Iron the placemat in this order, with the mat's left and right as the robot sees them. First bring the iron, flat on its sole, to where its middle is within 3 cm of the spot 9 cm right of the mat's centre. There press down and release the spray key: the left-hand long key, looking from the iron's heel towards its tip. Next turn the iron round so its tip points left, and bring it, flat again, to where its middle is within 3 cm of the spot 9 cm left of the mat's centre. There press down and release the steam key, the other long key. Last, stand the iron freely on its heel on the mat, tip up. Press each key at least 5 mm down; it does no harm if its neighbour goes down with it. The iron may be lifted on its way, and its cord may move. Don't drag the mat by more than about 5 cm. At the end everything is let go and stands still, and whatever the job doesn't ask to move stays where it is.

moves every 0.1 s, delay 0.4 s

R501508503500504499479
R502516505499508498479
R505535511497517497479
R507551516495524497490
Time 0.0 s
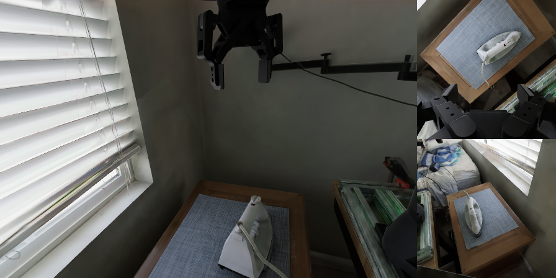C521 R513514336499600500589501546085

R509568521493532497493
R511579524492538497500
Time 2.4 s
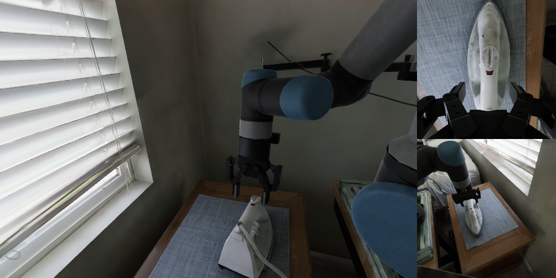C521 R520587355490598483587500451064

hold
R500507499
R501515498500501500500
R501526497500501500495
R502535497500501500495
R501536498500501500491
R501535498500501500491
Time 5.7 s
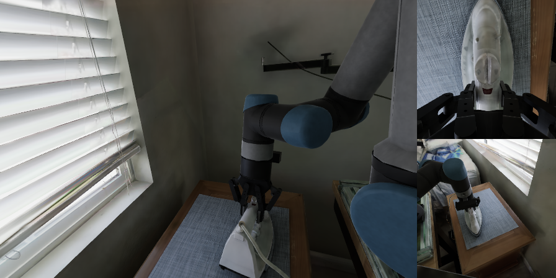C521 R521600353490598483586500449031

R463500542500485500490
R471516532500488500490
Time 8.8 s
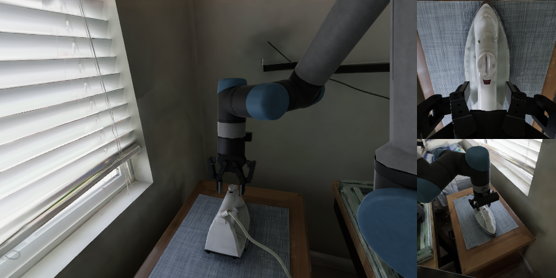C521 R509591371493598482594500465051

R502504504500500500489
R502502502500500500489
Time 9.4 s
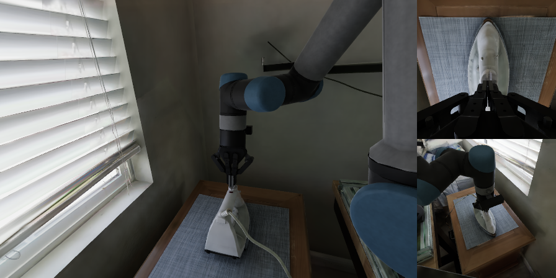C521 R511590378493598482594500466001

hold
hold
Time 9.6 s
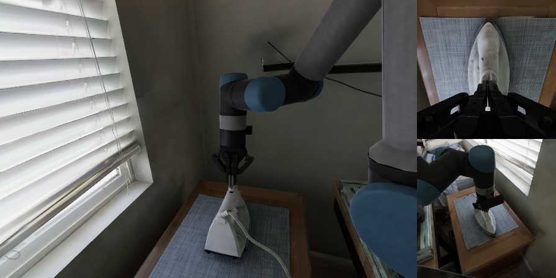C521 R511590378493598481594500466001

R500501499
R499502500
R499503500
R498503500500499500499
R498503501
R497503501
R497503501
R498503501
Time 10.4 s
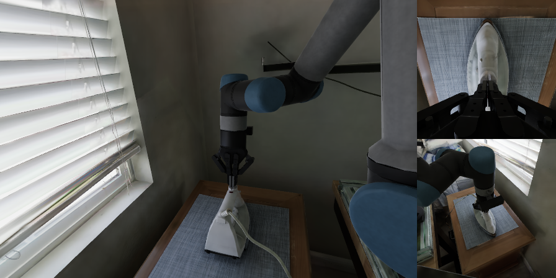C521 R511590378493598481594500466001

R498503501
R498502501
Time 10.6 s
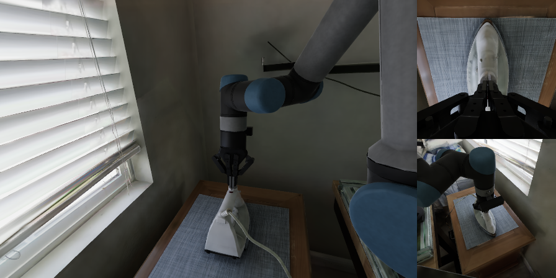C521 R511591378493598481594500466001

R498503501
R498503501
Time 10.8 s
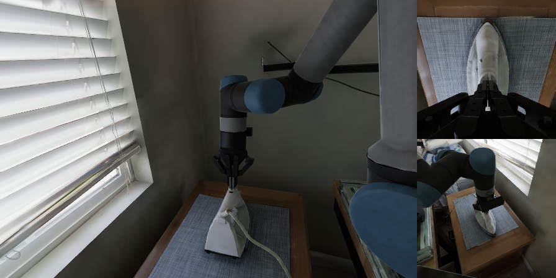C521 R511591378494598481594500466001

R498503501
R498503501
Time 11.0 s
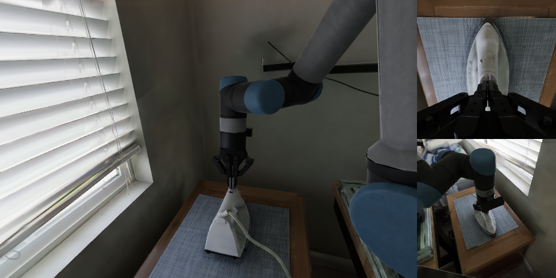C521 R511592378494598481594500466001

R498503500
R498503500
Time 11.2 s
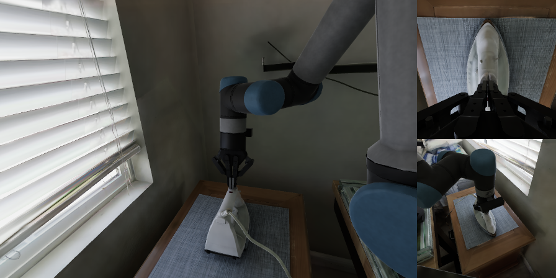C521 R511592378494598481594500466001

R498503500
R500500500
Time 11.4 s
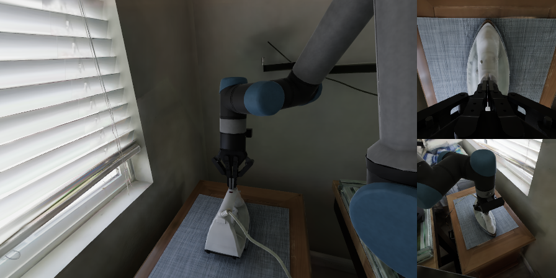C521 R511592379494598481594500466001

hold
hold
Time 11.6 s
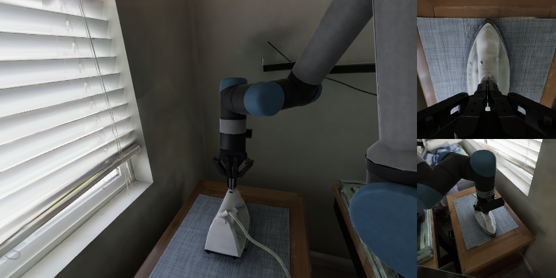C521 R511593379494598481594500466001

R500498499
R500497499
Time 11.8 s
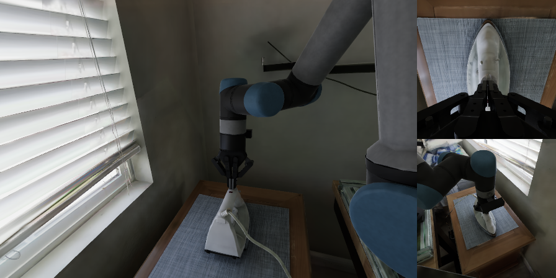C521 R511593379494598481594500466001

R500496499
R500496499
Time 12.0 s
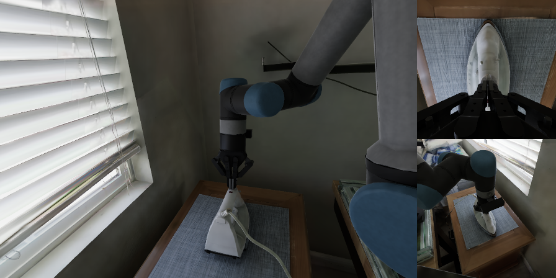C521 R511593379493598481594500466001

R500497499
R500489499500500500514
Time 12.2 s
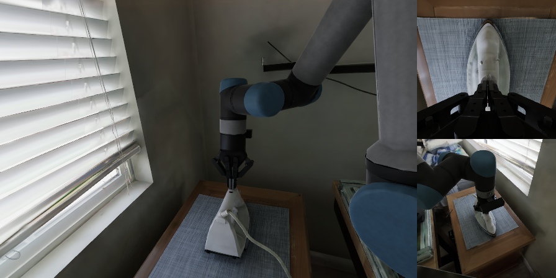C521 R511593379493598481594500466001

R500482499
R498479493500500500540
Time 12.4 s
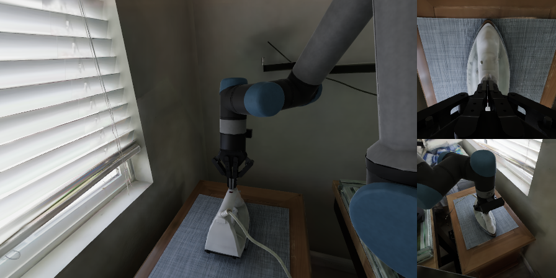C521 R511593379493598481594500466001

R496479487500500500540
R494483481500500500539
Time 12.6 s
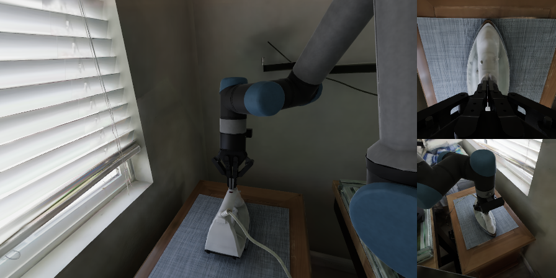C521 R511592379493598481594500466001

R492488477500500500537
R492498473500500500523
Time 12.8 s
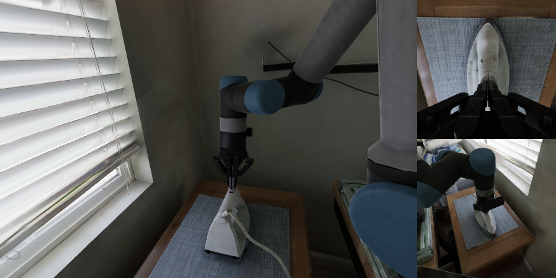C521 R511591378494598481594500466001

R491506471500499500511
R493521477
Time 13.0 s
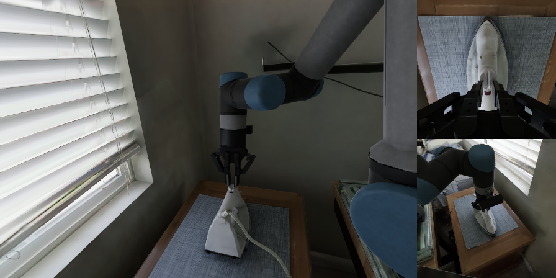C521 R511588377494598481594499466023

R494535484
R496538490
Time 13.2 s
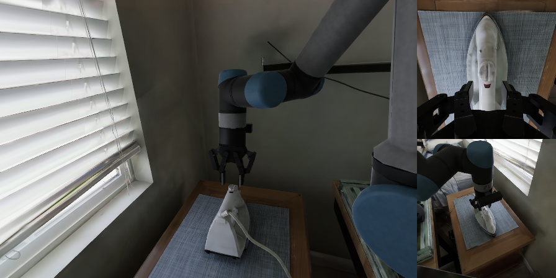C521 R510587374494598481594499466047

R497537495
R498526497
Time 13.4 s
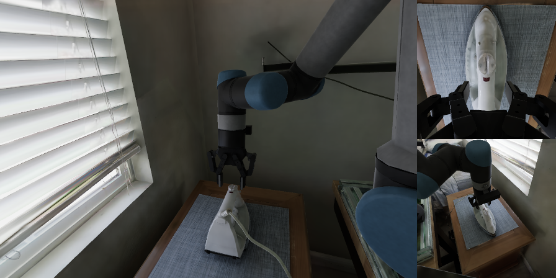C521 R509588371494598480594499466053

R498517498
R498509499
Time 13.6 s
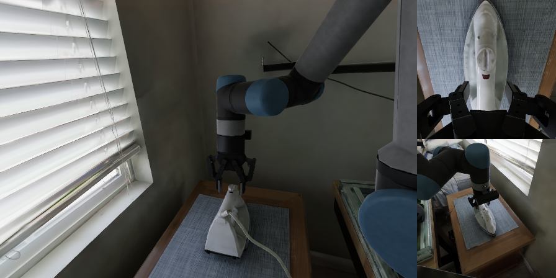C521 R509591369494598480594499467053

R498504499
R498501500
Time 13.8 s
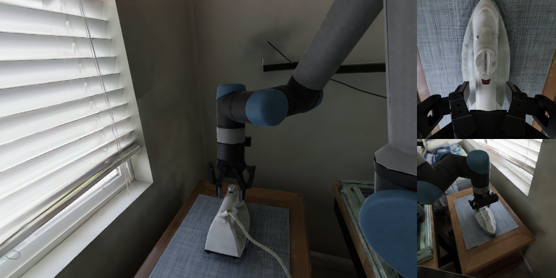C521 R508596368494598480594499467053

R499500500
hold
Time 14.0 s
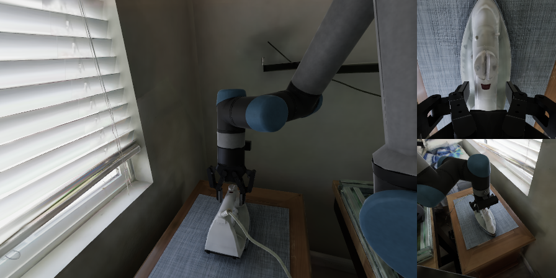C521 R508599368494598480594499467053

hold
R499500500501500500460
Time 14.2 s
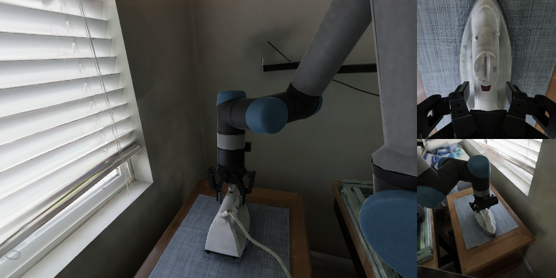C521 R508599368494598480594499467053

R499500500501500500460
R500500500500500500460
hold
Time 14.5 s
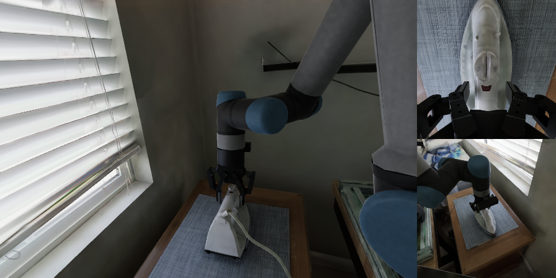C521 R508599368494598481594499467053

R501500500500500500462
R501500500500500500469
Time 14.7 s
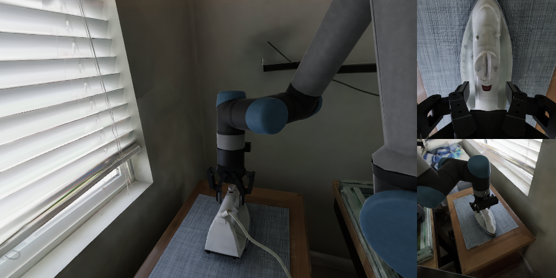C521 R508599368494598481594499467053

R501500500500500500469
R501500500500500500469
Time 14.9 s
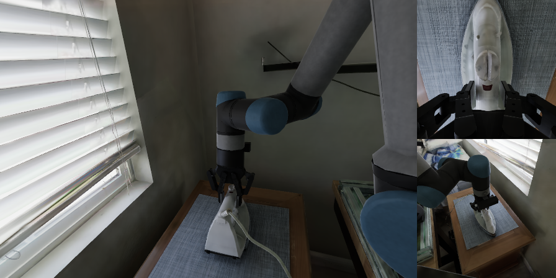C521 R508599368494598481594500467034

hold
hold
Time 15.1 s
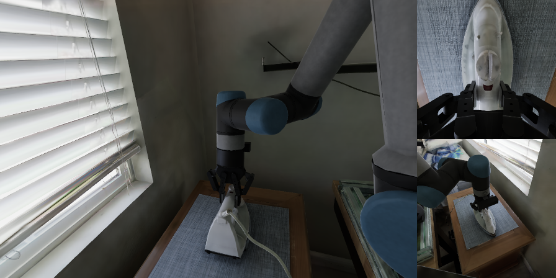C521 R508599368494598481594500467031

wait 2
R501490500
R501480500
R499467496500491500490
R497457493500483501490
R494463487501466501490
R492472481501452501490
